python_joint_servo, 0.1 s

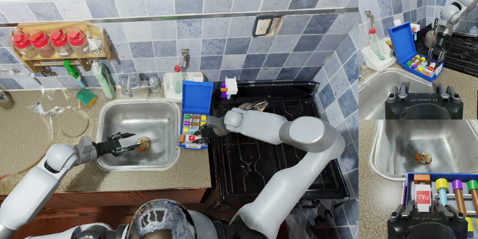R joints -126 -55 55 101 78 1 -28, 449 -102 20, 7 57 -82, 99 -11 1, 34. L joints 142 -9 -101 -127 -69 25 35, 388 152 196, 41 -77 -50, -88 -47 0, 52. Camera 21 -42 1143, 43 1 -90, -3 -100 -2
right.servo_j([-2.193, -0.963, 0.954, 1.767, 1.363, 0.012, -0.494])
right.gripper.move(0.034)
left.servo_j([2.487, -0.156, -1.758, -2.217, -1.198, 0.432, 0.602])
left.gripper.move(0.052)

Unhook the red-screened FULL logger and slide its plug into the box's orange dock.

right.servo_j([-2.202, -0.977, 0.964, 1.768, 1.372, 0.005, -0.487])
right.gripper.move(0.000)
